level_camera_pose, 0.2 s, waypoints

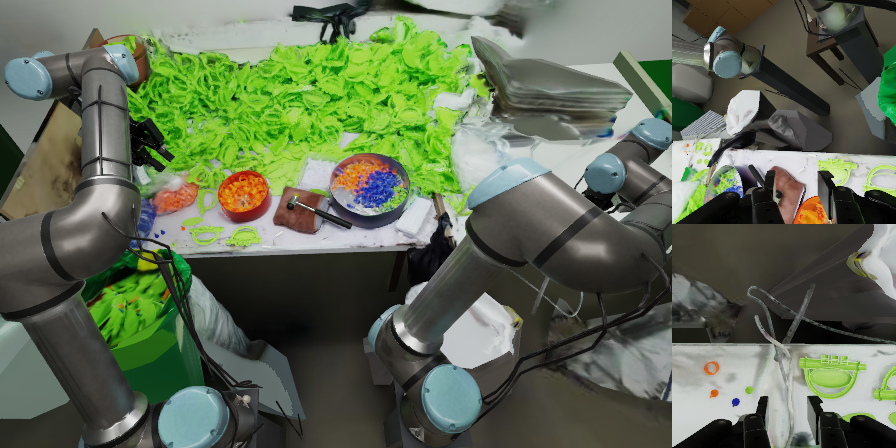R 658 892 590, 0 100 0, -100 0 -6, 37. L -444 706 641, 68 67 -31, -73 66 -17, 40. Camera 1037, -2 84 54, 100 2 0
R665723398500600500400500494037 L389677410568567469427566483040

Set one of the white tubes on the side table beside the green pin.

R658717395500600500400500493037 L389677410568567469427566483039
